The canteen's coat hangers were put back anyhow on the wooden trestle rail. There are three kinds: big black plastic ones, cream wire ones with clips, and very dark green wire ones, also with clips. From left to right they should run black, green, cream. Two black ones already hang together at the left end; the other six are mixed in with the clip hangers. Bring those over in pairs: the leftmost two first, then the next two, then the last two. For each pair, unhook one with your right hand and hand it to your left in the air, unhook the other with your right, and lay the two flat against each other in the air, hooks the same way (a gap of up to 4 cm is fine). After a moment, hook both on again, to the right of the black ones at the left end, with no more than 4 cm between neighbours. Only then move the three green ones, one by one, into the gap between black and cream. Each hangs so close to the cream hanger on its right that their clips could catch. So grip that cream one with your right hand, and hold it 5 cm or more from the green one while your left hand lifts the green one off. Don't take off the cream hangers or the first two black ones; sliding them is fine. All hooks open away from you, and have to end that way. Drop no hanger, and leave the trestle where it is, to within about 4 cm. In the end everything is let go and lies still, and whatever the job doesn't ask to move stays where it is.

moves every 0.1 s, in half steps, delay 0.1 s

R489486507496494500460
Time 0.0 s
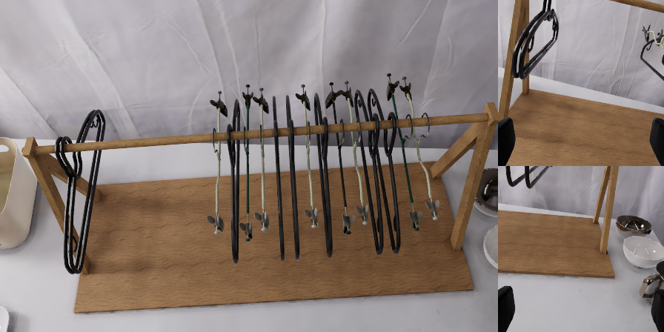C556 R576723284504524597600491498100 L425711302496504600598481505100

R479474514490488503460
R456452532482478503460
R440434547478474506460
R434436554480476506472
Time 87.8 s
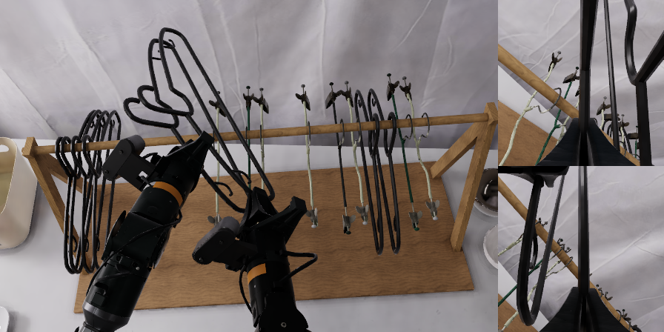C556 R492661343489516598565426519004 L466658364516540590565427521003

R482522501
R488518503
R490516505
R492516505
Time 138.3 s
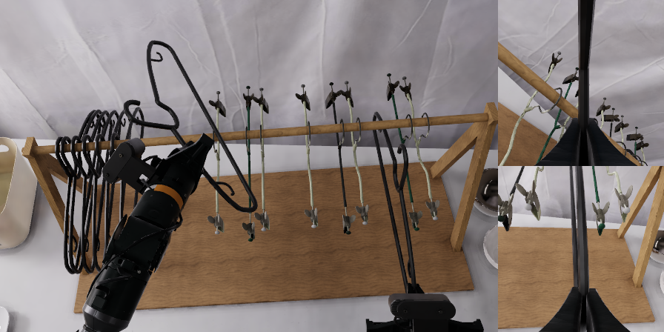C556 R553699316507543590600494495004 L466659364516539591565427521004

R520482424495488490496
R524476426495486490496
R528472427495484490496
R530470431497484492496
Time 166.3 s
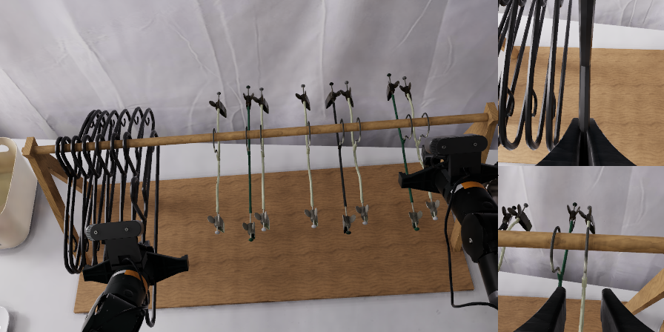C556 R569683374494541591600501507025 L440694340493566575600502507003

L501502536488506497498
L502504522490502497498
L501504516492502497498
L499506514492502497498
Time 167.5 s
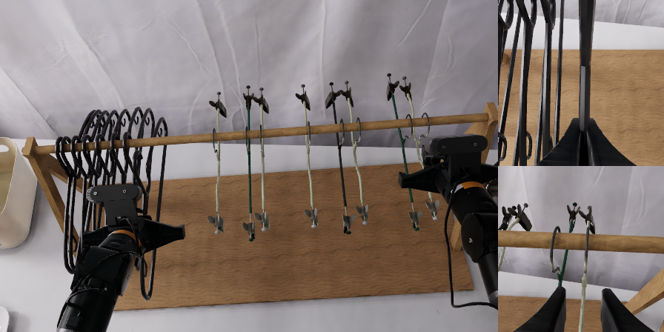C556 R569683374494541591600501507025 L440693350497572570600501503003

L502506498
L502506498
L502504498
hold
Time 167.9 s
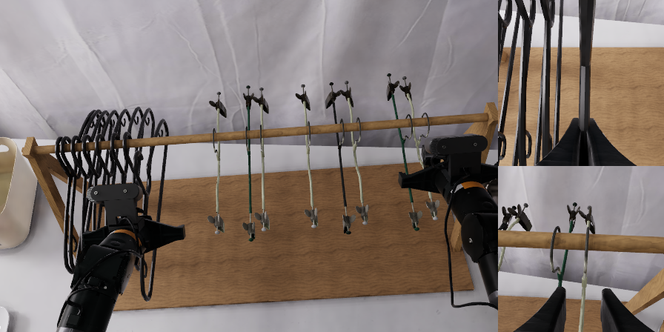C556 R569683374494541591600501507025 L440693349498573569600501502003

hold
hold
hold
L496496518500496500498
L493490533498492502498
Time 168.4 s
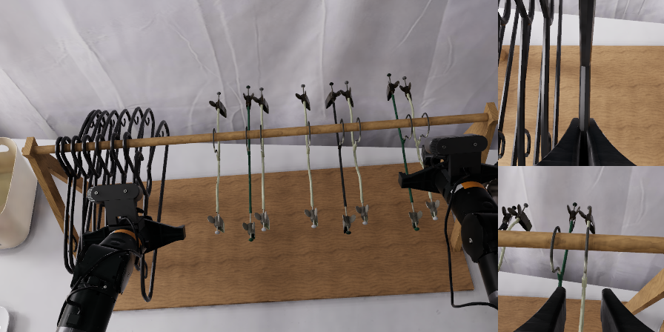C556 R569683374494541591600501507025 L440693350498573568600500503003

L488490547498492502498
L484494549498494502498
L482496552
L486496551
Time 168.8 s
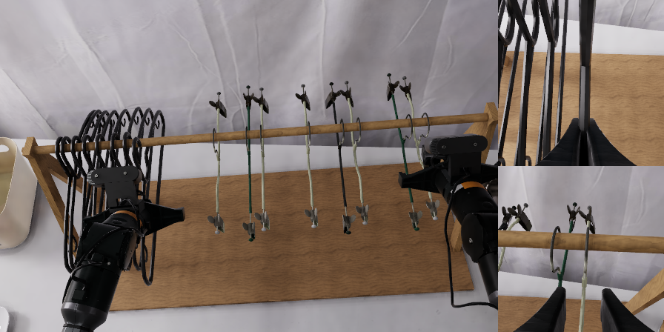C556 R569683374494541591600501507025 L438692357495574567600501506003

L490506551
L492514549
L495532535
L498540526
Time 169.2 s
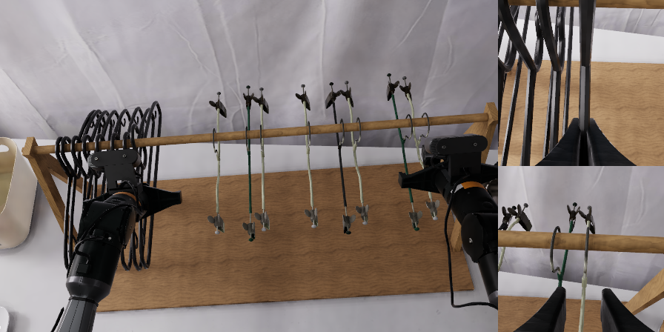C556 R569683374494541591600501507025 L436695366494575566600502507003

L501542516
L501544510
L500530504
L498516502
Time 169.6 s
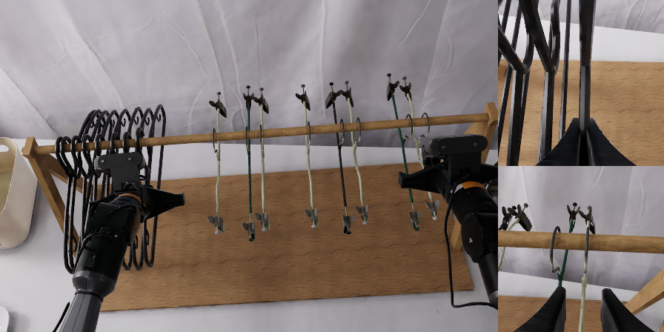C556 R569683374494541591600501507025 L437701368495575566600502505003

L498506502502498500514
L498502502502498500514
L498502500502498500511
hold
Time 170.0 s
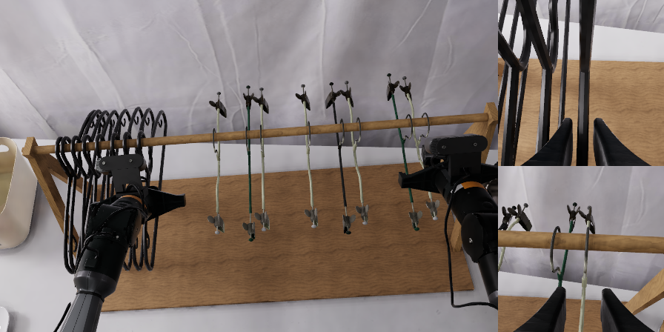C556 R569683374494541591600501507025 L437701368495574567600501506015

hold
hold
hold
L501488486
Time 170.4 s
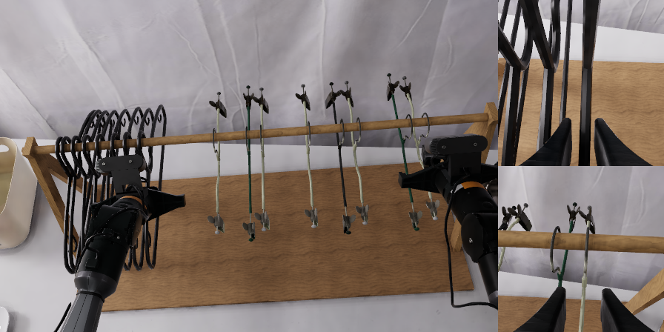C556 R569683374494541591600501507025 L436702368495574567600501506016

L502476472
L502464454
L505458439
L504468448
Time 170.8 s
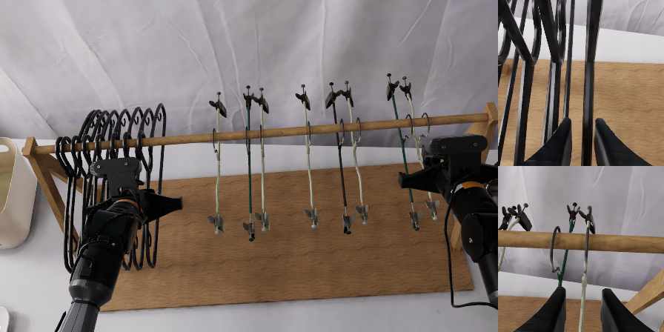C556 R569683374494541591600501507025 L436697363494573568600501507016

L505480461
L506492471
L506496475
L506496475
